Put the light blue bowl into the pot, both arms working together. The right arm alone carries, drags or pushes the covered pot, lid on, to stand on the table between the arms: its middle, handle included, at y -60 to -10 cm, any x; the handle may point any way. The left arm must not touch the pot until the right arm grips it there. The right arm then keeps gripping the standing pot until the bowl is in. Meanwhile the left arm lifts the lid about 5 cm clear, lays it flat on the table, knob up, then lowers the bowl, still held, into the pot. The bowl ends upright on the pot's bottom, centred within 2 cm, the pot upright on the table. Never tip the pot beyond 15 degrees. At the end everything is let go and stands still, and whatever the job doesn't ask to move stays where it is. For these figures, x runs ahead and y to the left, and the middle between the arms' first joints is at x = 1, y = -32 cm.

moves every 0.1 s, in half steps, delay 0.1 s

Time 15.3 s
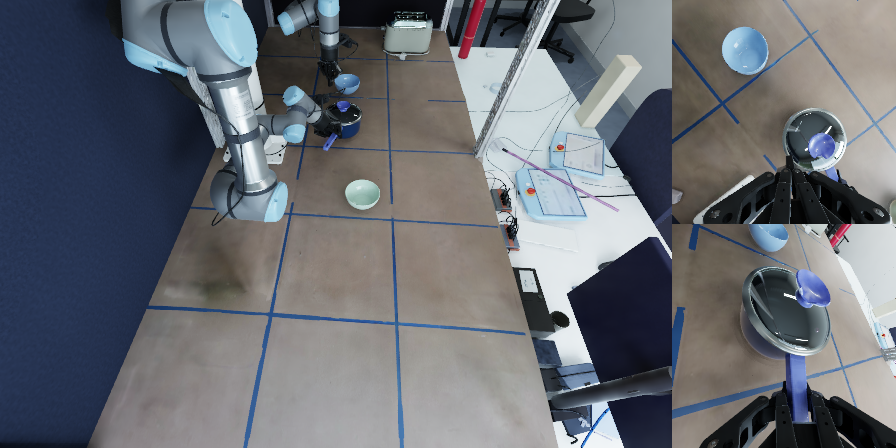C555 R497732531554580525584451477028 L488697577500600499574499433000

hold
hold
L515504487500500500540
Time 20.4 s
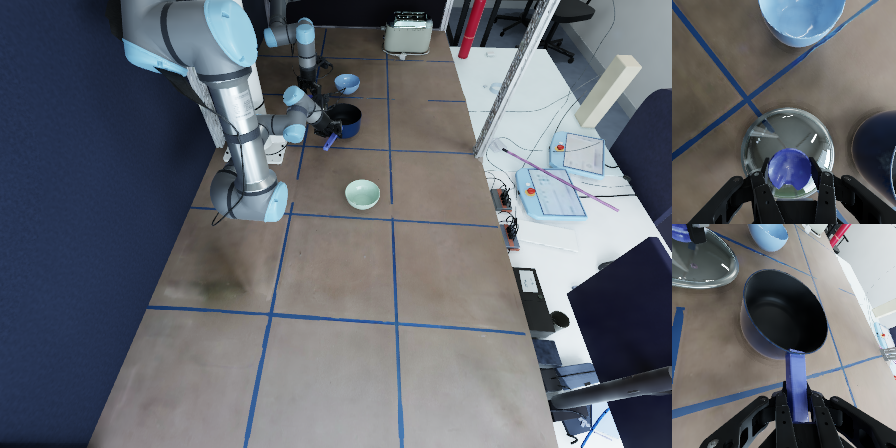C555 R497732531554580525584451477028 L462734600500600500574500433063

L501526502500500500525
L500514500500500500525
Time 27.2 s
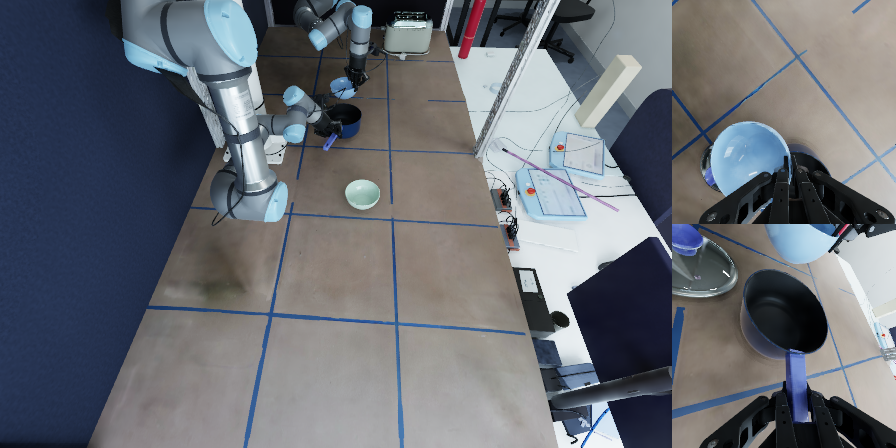C555 R497732531554580525584451477028 L516708581496600504574505433007

L482482331494500494493
L485484360496500493493
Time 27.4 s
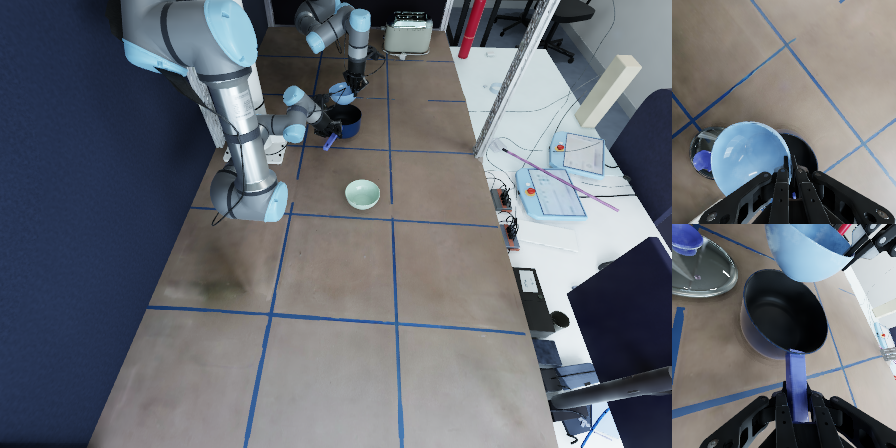C555 R497732531554580525584451477028 L514706566498600502574503433007

L489490404
L493494441
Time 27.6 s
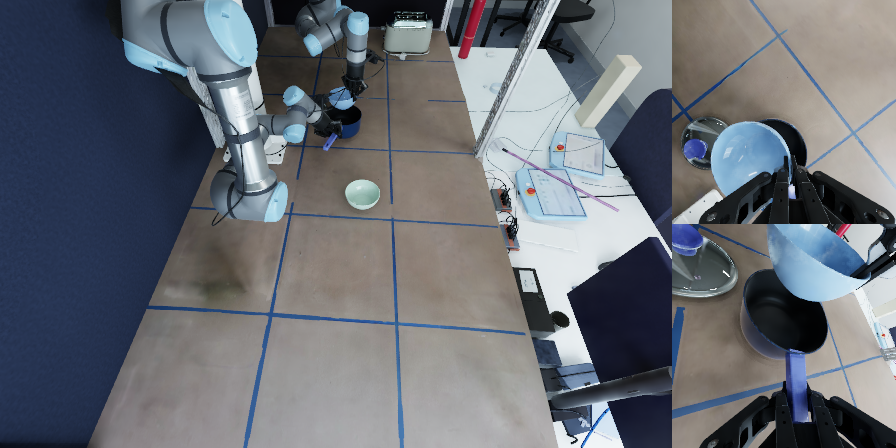C555 R497732531554580525584451477028 L514706560499600501574501433007

L496496468
L496498482
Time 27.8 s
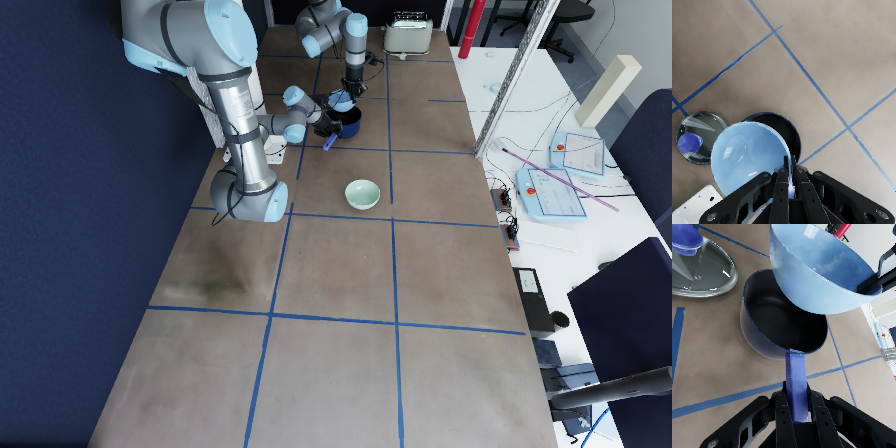C555 R497732531554580525584451477028 L513705556500600501574500433007

L497500491
L498500494
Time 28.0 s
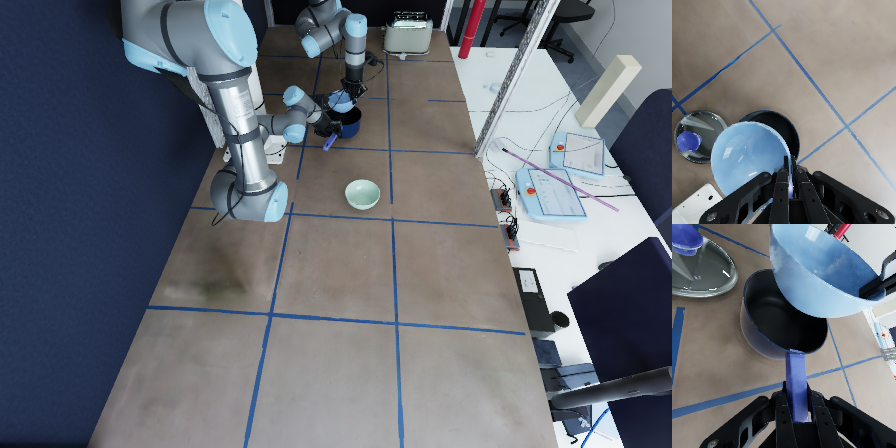C555 R497732531554580525584451477028 L513705555500600501574500433007

L499500496
hold
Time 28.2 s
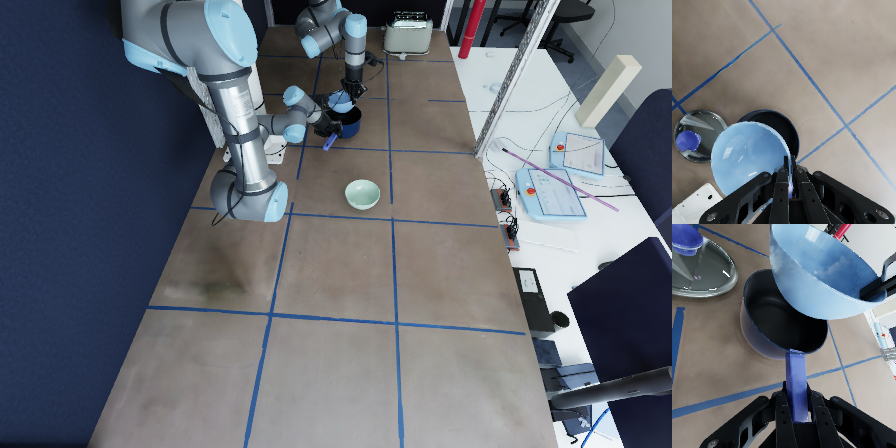C555 R497732531554580525584451477028 L513705555501600501574500433007

hold
hold
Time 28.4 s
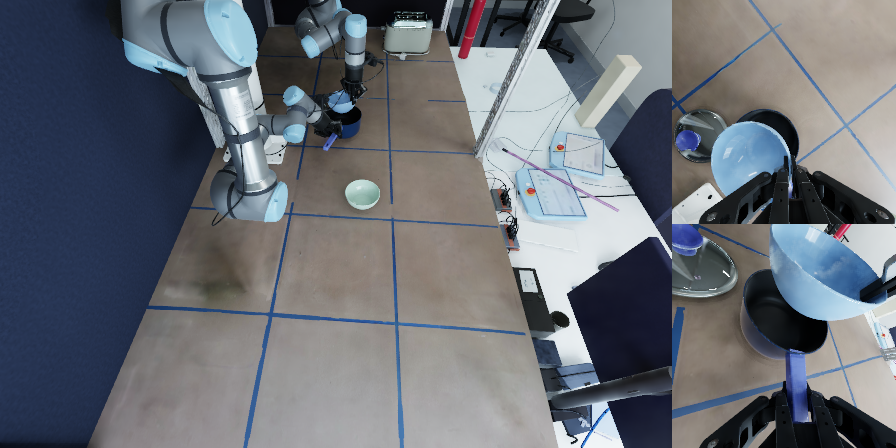C555 R497732531554580525584451477028 L513705554501600501574500433007

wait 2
L501524502
L499548504
L499588504
L498620507
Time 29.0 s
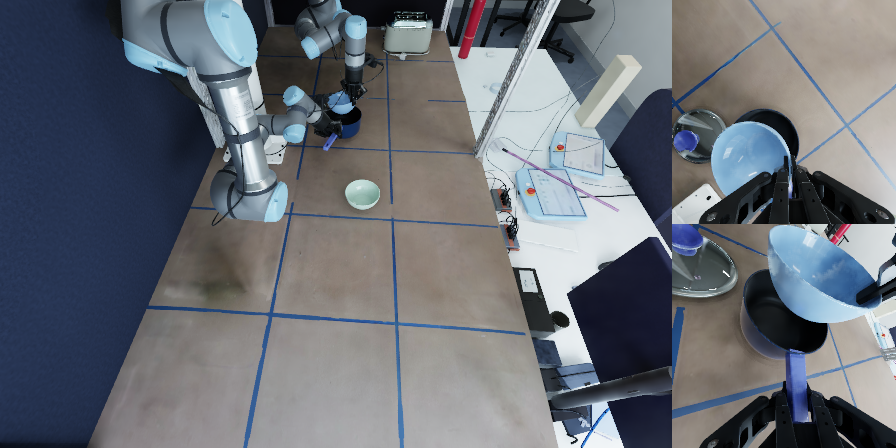C555 R497732531554580525584451477028 L513707554501600501574500433007

L499628504
L499628504
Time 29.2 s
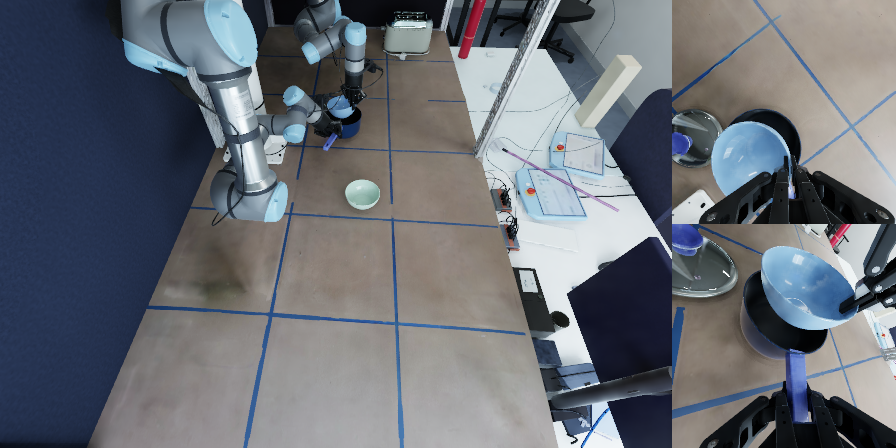C555 R497732531554580525584451477028 L513716554501600501574500433007

L499610504
L499590504
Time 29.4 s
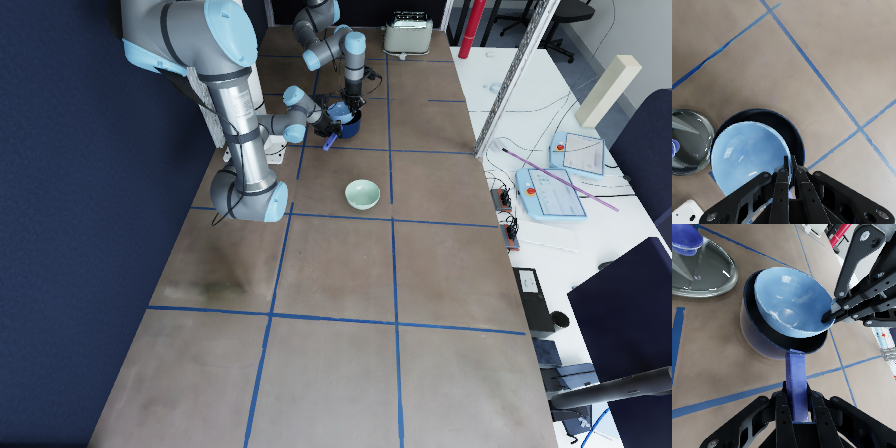C555 R497732531554580525584451477028 L513723555501600501574500433007

L499562504
L499538503
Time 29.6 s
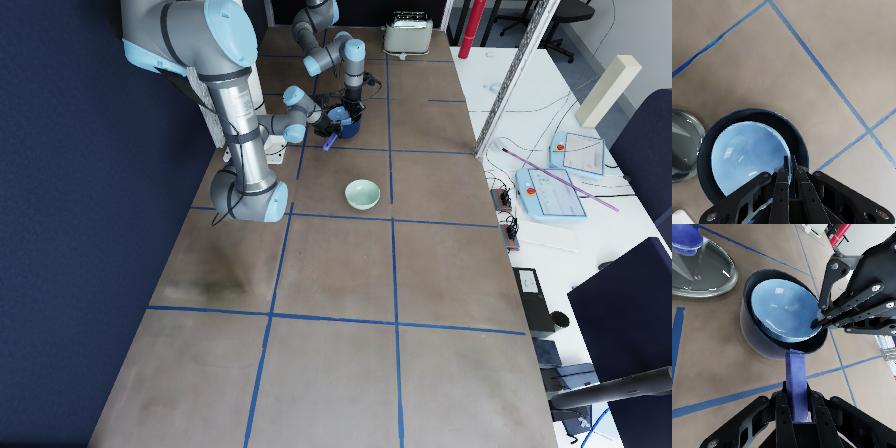C555 R497732531554580525584451477028 L513728555501600501574500433007

L499522503
L499512503
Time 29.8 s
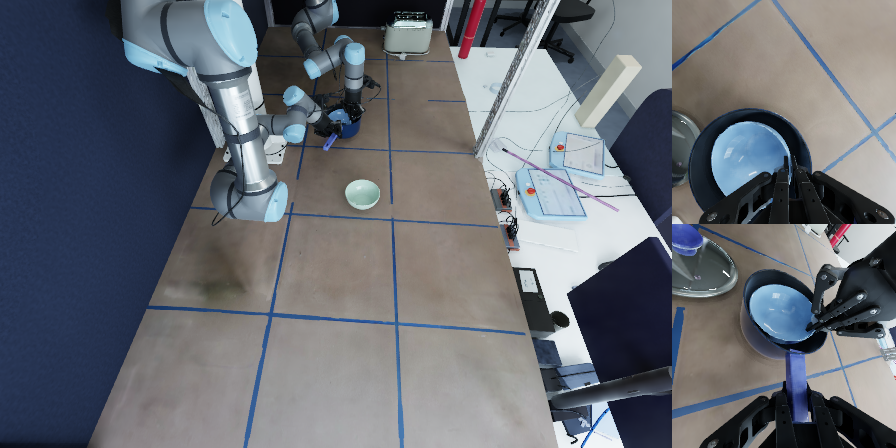C555 R497732531554580525584451477028 L513730555501600501574500433007

L501506502
L501504502
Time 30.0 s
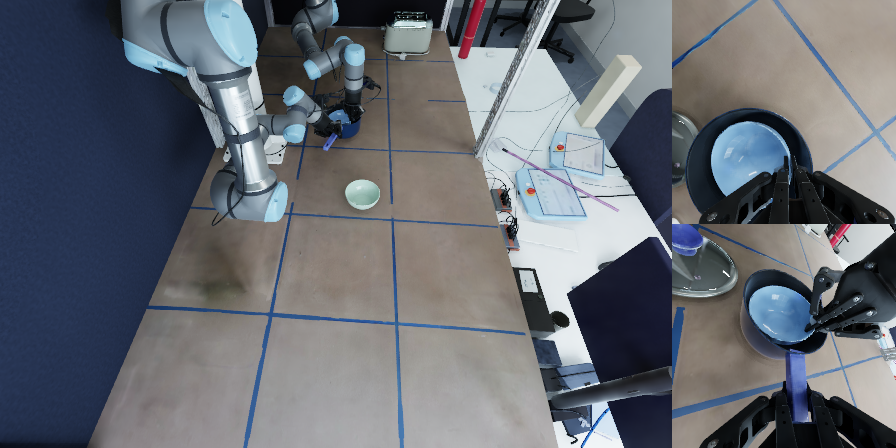C555 R497732531554580525584451477028 L513730555501600501574500433007

L499504503
L499504503
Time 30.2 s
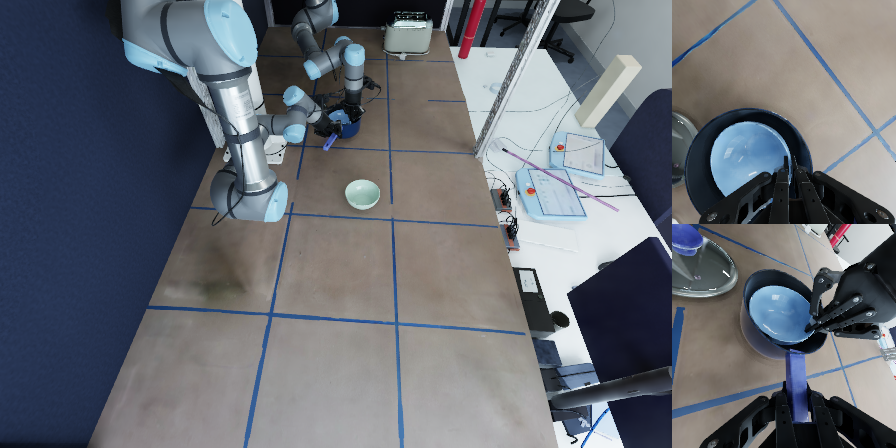C555 R497732531554580525584451477028 L513730555501600500574500433007

L499502503
L499502503
hold
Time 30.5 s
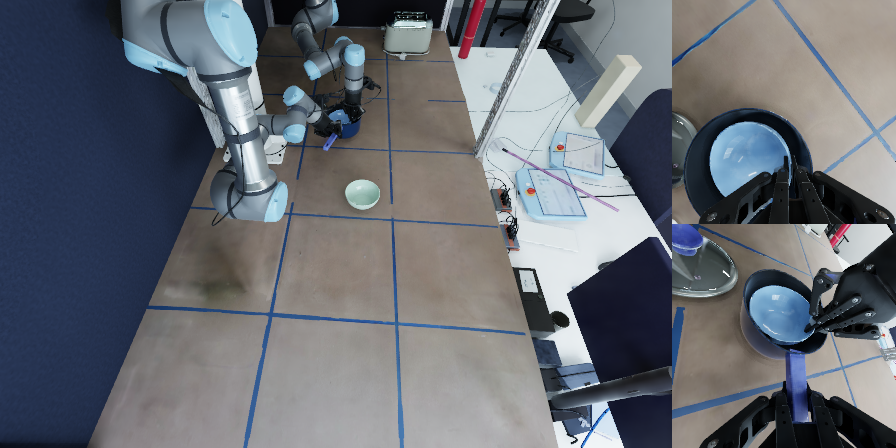C555 R497732531554580525584451477028 L513731555501600500574500433007

hold
hold
L501498502501500502514
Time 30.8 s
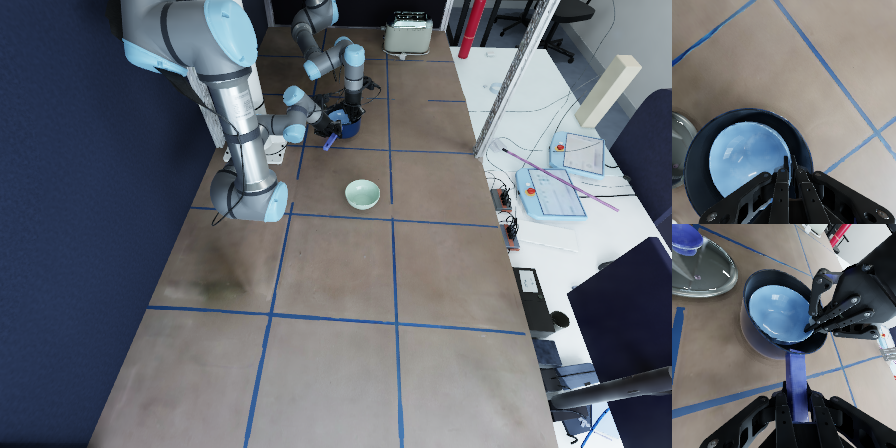C555 R497732531554580525584451477028 L513731555501600501574500433007

L501498502501500502512
L500496500501500502512
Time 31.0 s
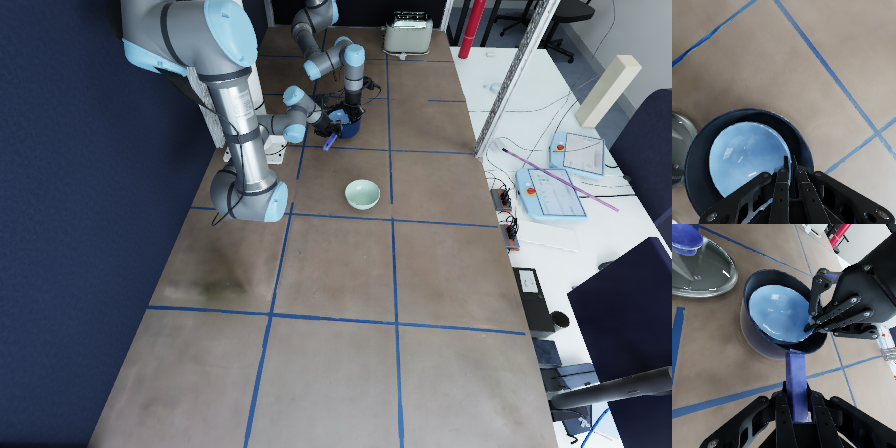C555 R497732531554580525584451477028 L513731555500600501574500433007

L502494499498500501512
L504474499
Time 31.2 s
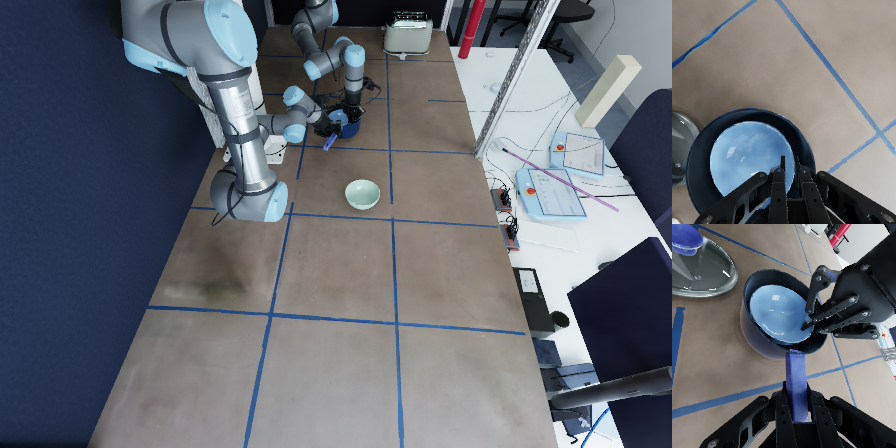C555 R497732531554580525584451477028 L512731555500600501574501433018

L503458497
L503428497
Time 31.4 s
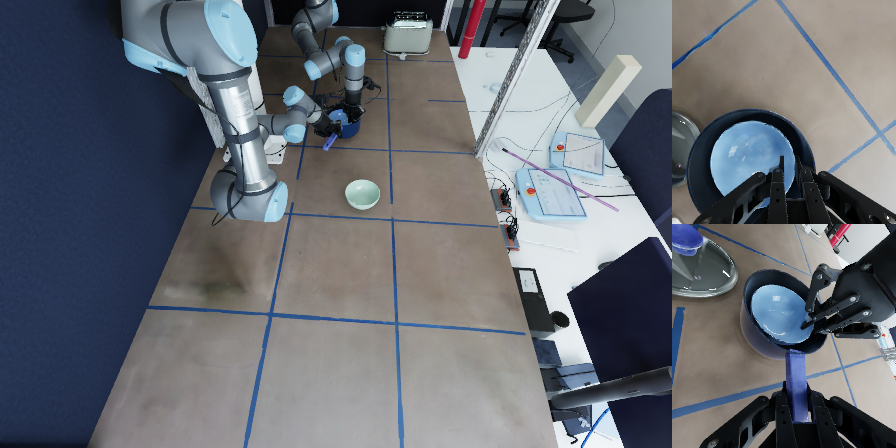C555 R497732531554580525584451477028 L512730555499600501574501433019

L505404496
L511378490499500498510
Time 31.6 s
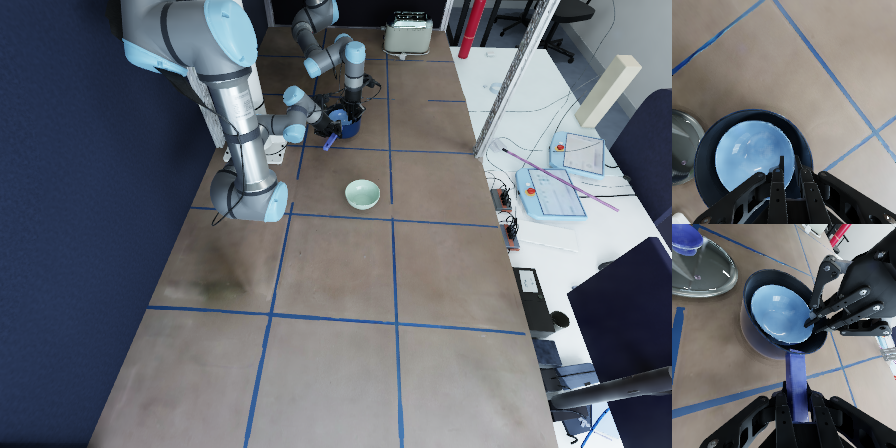C555 R497732531554580525584451477028 L513727555499600501574501433019

L517360482499500498510
R498500501500500500535 L524356477499500498521
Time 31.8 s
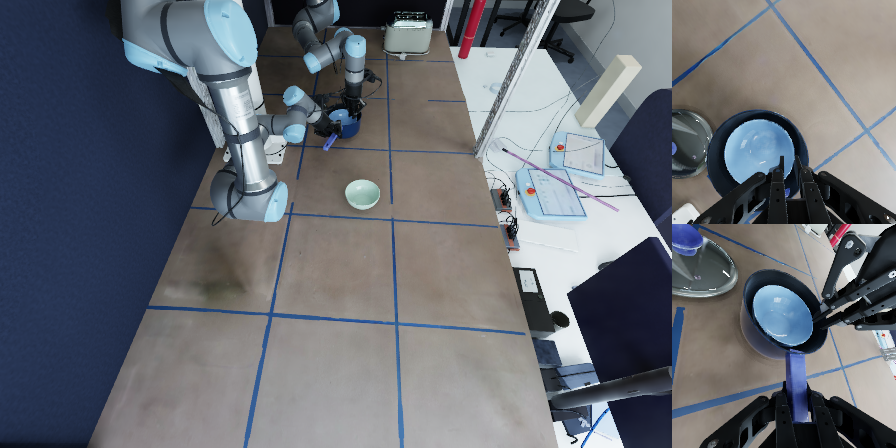C555 R497732531554580525584451477028 L513719555500600501574501433019

R498498501500500500535 L527356472499500498521
R497498499500500500535 L525376475499500498517
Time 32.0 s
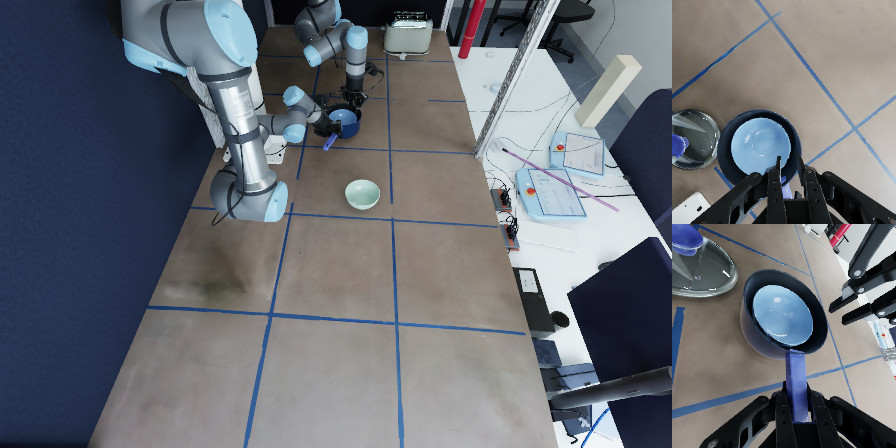C555 R497732531554580525584451477028 L514712554500600501574501433029

R496496499500500500535 L523396475498500501516
R485482494500500500527 L517426482498500501506
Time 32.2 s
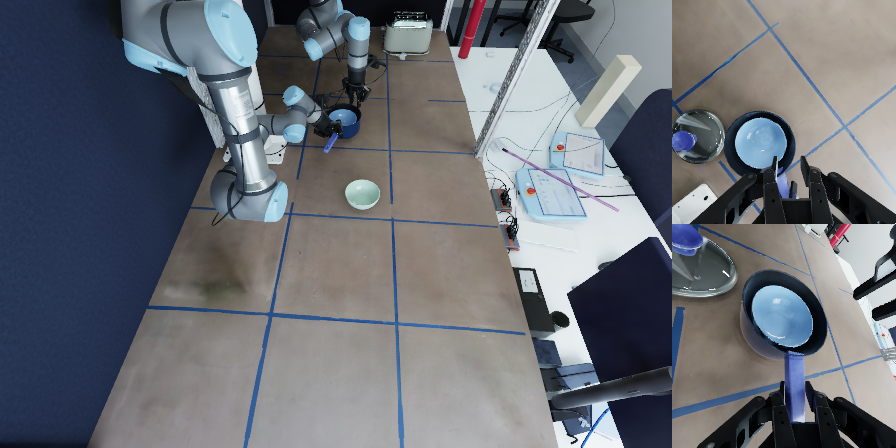C555 R497731531554580525584451477051 L516703552500600501574501433040

R477468489500500500511 L513452487498500501505
R463438483 L508470491
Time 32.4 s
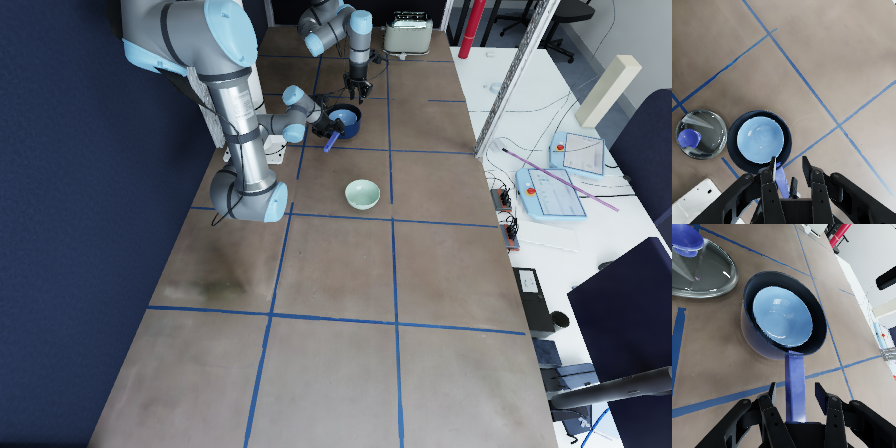C555 R497731531554580525584451477062 L517700552499600501575501433045

R450410476 L504482494
R450386476 L503488495
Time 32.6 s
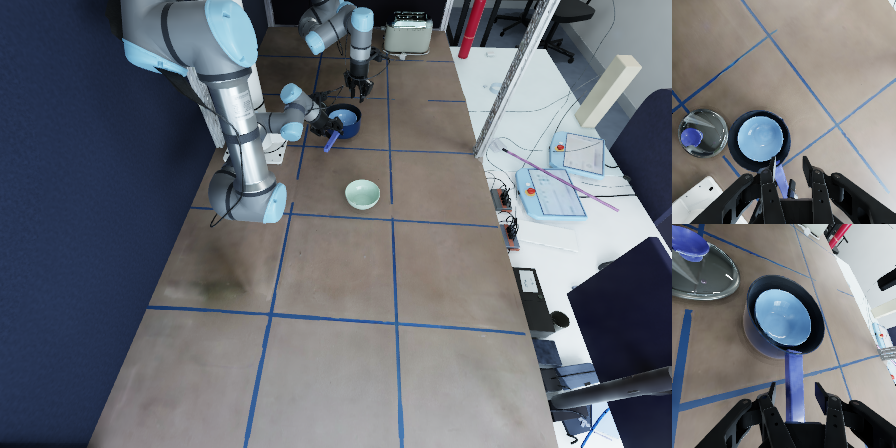C555 R495728530554580525584451477062 L517698551499600501575501433045

R453372480 L503492497
R465382484 L501496497
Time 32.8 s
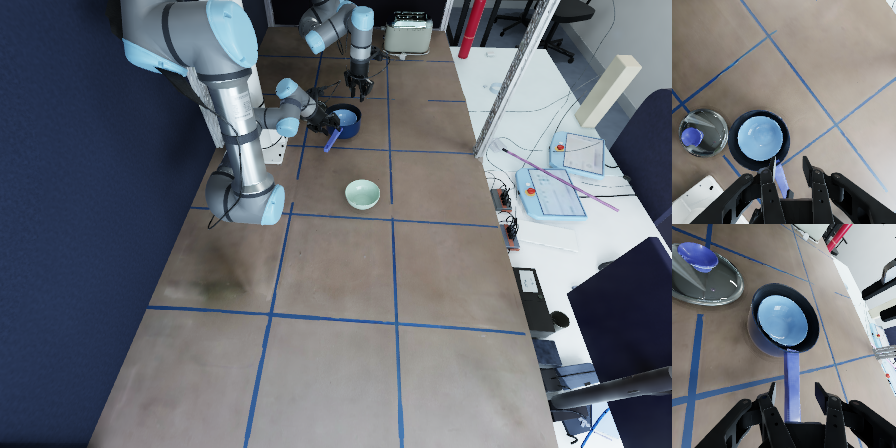C555 R492721529554580525584451477062 L517697551499600501575501433045

R475398487
R484430490
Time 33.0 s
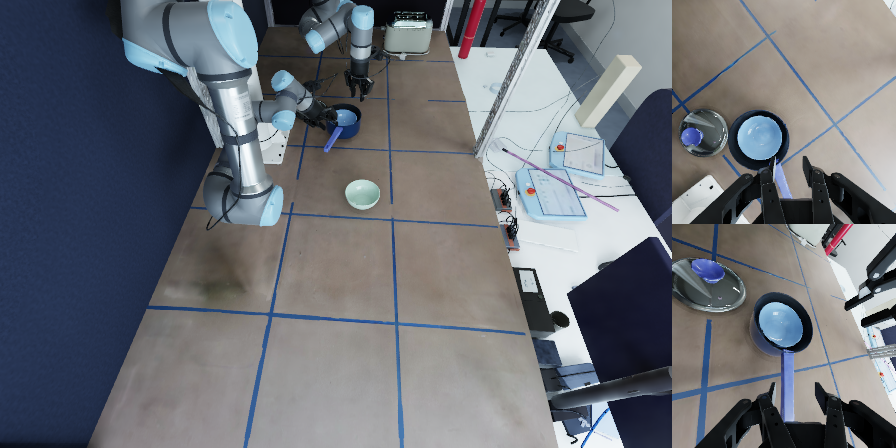C555 R489713528554580525584451477062 L517697551499600501575501433045

R490456495
R495476497
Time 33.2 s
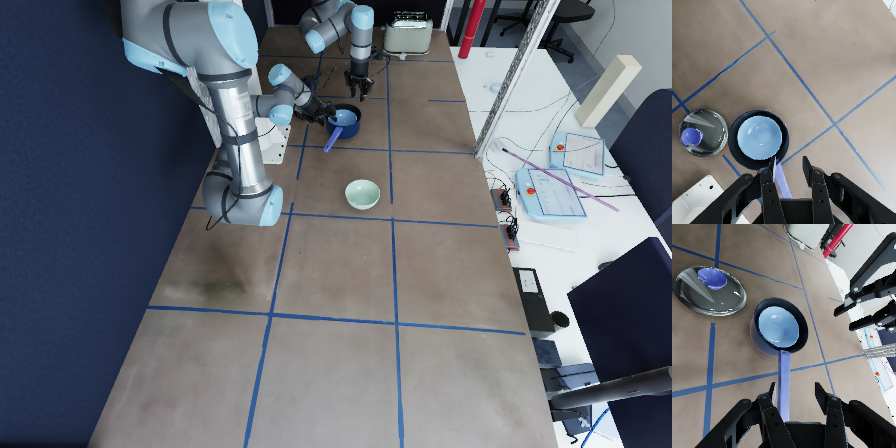C555 R488708527554580525584451477062 L518697551499600500574501433045

R497488499
R497496499
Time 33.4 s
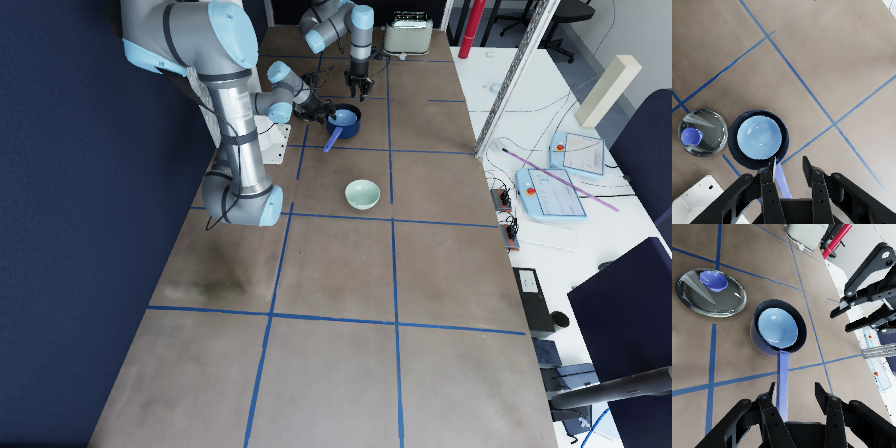C555 R488707527554580525584451477062 L518697551500600500574500433045

hold
hold
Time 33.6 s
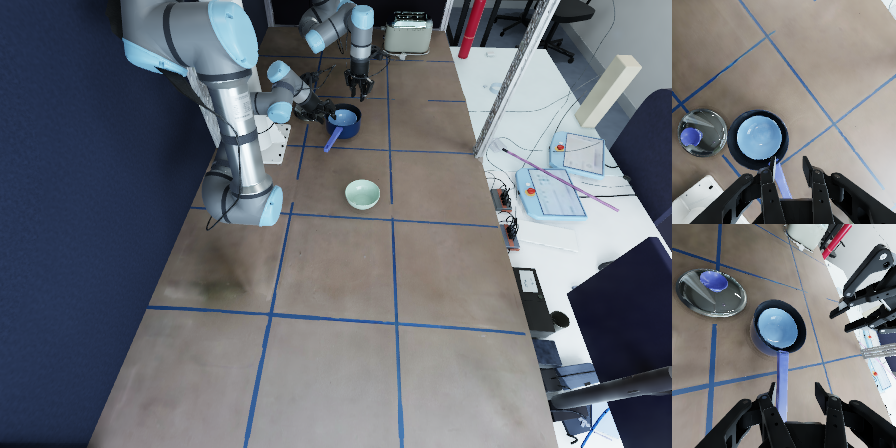C555 R488706527554580525584451477062 L518697551500600500574500433045

hold
hold
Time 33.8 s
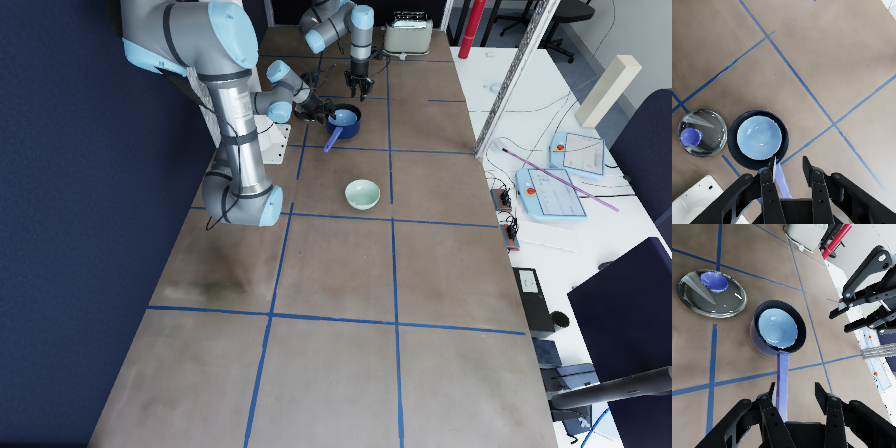C555 R488706527554580525584451477062 L518697551500600500574500433045

hold
hold
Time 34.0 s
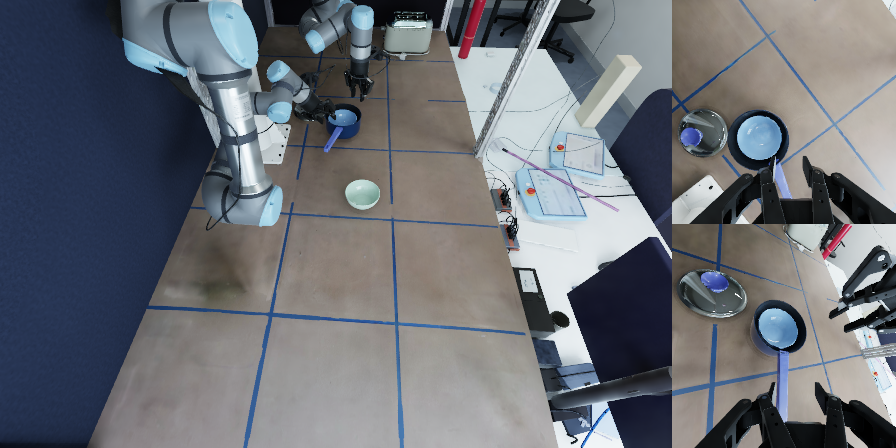C555 R488706527554580525584451477062 L517697551500600500574500433045

hold
hold
